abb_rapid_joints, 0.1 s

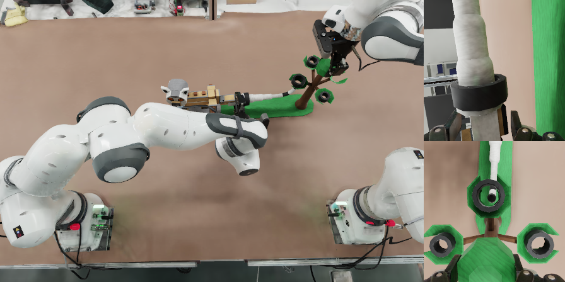R joints 94 -40 -68 -129 -38 108 -52, 459 -388 280, 0 1 -100, 99 14 0, 59. L joints -64 52 -11 -90 101 105 -47, 441 -84 93, 96 8 -28, -28 3 -96, 57. Camera -94 18 1032, 35 1 -94, -1 -100 -1
T_ROB_R: MoveAbsJ [93.8,-39.8,-67.5,-129.4,-37.6,108.3,-51.7], vmax, fine, tool0;
T_ROB_R: g_MoveTo 58.6;
T_ROB_L: MoveAbsJ [-64.1,51.8,-11.0,-90.4,101.1,104.9,-47.1], vmax, fine, tool0;
T_ROB_L: g_MoveTo 56.7;

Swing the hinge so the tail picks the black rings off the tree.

T_ROB_R: MoveAbsJ [94.3,-40.1,-68.2,-129.4,-37.7,108.3,-52.7], vmax, fine, tool0;
T_ROB_R: g_MoveTo 18.4;
T_ROB_L: MoveAbsJ [-64.8,53.5,-10.2,-88.0,102.2,103.4,-52.9], vmax, fine, tool0;
T_ROB_L: g_MoveTo 56.1;
